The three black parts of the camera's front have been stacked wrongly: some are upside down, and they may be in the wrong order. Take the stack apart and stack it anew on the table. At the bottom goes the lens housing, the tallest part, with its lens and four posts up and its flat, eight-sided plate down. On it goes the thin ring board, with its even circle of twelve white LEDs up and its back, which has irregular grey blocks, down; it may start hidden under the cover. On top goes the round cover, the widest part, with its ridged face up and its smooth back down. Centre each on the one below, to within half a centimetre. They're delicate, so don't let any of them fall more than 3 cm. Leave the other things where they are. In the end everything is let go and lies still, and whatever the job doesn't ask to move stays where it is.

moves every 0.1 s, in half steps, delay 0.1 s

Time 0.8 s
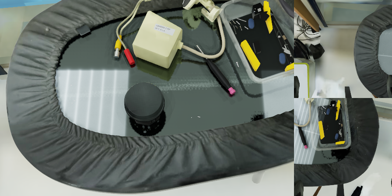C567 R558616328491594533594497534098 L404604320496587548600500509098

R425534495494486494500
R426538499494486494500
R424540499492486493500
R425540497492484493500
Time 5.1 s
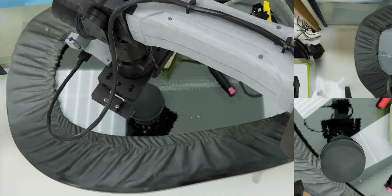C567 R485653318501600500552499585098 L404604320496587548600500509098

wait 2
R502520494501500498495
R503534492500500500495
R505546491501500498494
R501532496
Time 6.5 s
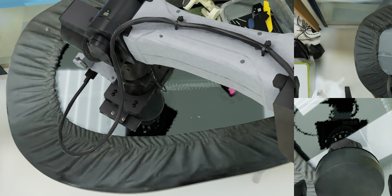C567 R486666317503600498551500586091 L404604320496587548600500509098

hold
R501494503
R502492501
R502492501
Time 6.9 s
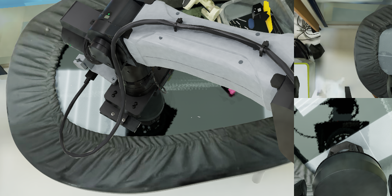C567 R486667317503600499551500586091 L404604320496587548600500509098

R502492501
R502490501
R502490501
R502490501
R502490501
R502490501
R502490501
R501486503
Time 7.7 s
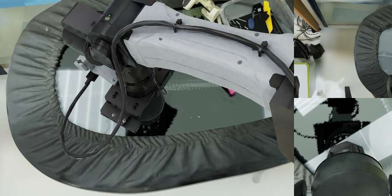C567 R486668316503600498551500586091 L404604320496587548600500509098

R499484504
R499484502
R499486502
R499486502
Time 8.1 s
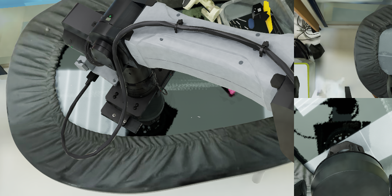C567 R486667316503600499551500586091 L404604320496587548600500509098

R499486502
R499488502
R499486502
R499488502
R499492502
R501492503
R501492503
R501492503
R501492503
R499492502502502501495
R499494502502500501495
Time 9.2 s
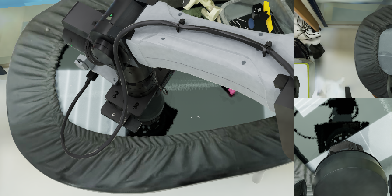C567 R486666317502600499551500586089 L404604320496587548600500509098

R499496502502500501494
R499496502502500501494
R500496500502500501494
R502496501502500501494
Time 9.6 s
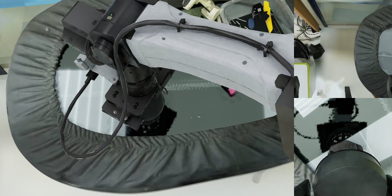C567 R486666317502600499551500586080 L404604320496587548600500509098

R502496501500500500494
R500498500500500500494
R499498502500500500494
R499498502502500501494
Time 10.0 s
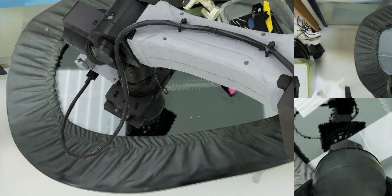C567 R486666316502600499551500586072 L404604320496587548600500509098

R499498502502500501494
R499498502502500501494
R499498502500500500494
R500498500500500500494
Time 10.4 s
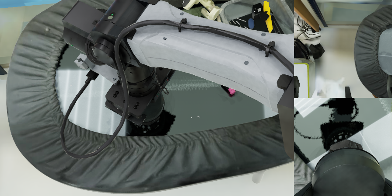C567 R486666316502600499551500586063 L404604320496587548600500509098

R500498500500500500494
R499498502500500500495
R499498502500500500495
R499486502500500500507 L511506500506508500500
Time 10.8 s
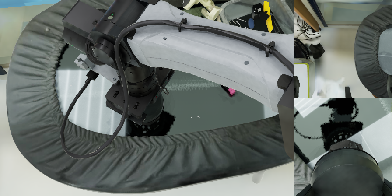C567 R486666316502600499551500586062 L404604320496587548600500509098

R499472502 L524510498513516500500
R499454502499500508500 L544516496523528500500
R497438501498502516500 L559508500534538499500
R501440498494502528500 L566506504541544498500
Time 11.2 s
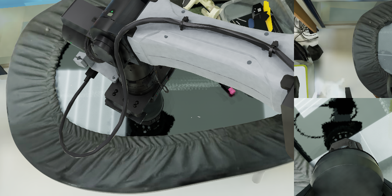C567 R486662316500600500551501586062 L408609317500585552600499501098

R501448496492502535500 L568502511546548497500
R503466499490502539500 L569502516546550497500
R495478502491500543500 L572502517547550500500
R484484503490498545500 L575498516547552500500
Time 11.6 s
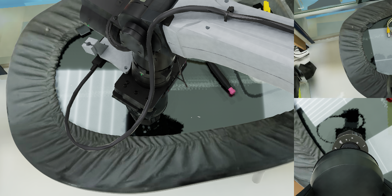C567 R489655314484599496553512584062 L418614316514575565598499481098

R480482503492498548500 L576498514549552498500
R475476506493498550500 L572496513549550498500
R475474506494498553500 L574496511549550498500
R474472508494498553500 L575492510549552498500
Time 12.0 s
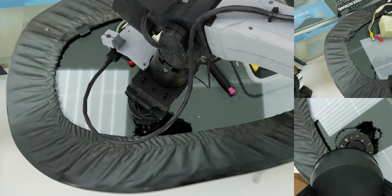C567 R490653313465593491551527582062 L428619315529562573592503460098

R474470508496498554500 L576492508549552498500
R474468508496496554500 L575492505549552498500
R474468508495496556500 L575492503549552498500
R474464508495496556500 L576490501552552497500
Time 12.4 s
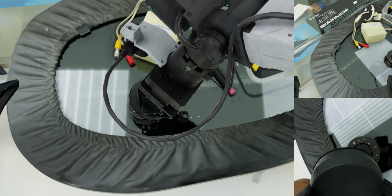C567 R490651312446584488545540580062 L438623315547548574581511442098

R474462508495498556500 L574490501552550497500
R474460508495498556500 L575490497552550497500
R474458508495498556500 L573486496552550497500
R476456508497498556500 L572486494554550498500
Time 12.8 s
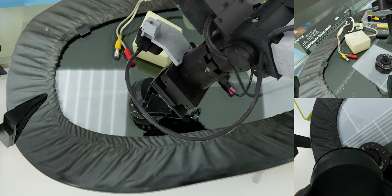C567 R490650312430570486537552577062 L448628314564534569566521428098

R478454507497498556500 L570486493554550498500
R480452508496498558500 L571490491554550498500
R481448510496498558500 L571490491552550497500
R481446510498498559500 L570490489554550496500
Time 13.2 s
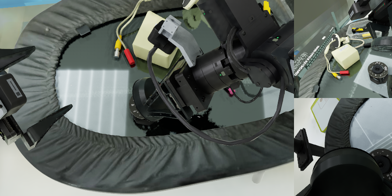C567 R490648311416553485526563573062 L458632313579522558549534420098

R484444509499498557500 L568486488556548497500
R484440509501498558500 L567486485559548495500
R488438511503498556500 L563484484557546495500
R487442512505498546500 L546476484550536496500
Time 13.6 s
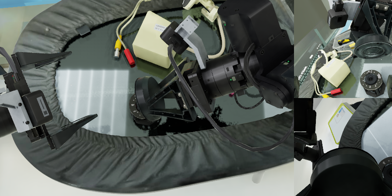C567 R489645311407533485514571569062 L468637313590513541531546417098

R490448511506498542500 L540472484546532495500
R492458512504498536500 L535476485542528496500
R497474509502498530500 L535490485535528497500
R499480510501498526500 L530490487530524498500
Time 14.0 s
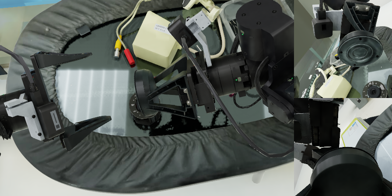C567 R489640311403517485502573569062 L474637312595506530521558421098

R499482510505498523500 L523484489527518497500
R499484510505498521500 L520484492524516498500
R499486508504500518500 L519486494520516497500
R501490509502500518500 L521490495520516498500
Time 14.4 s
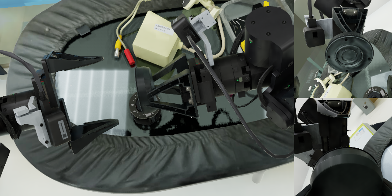C567 R488638311402509485496573568062 L476637310597503524516564425098

R502490507503500516500 L523494495518518498500
R501492509504500514500 L518490496518514498500
R501494509505500510500 L511490498513510498500
R501498509506500508500 L508488496511508498500
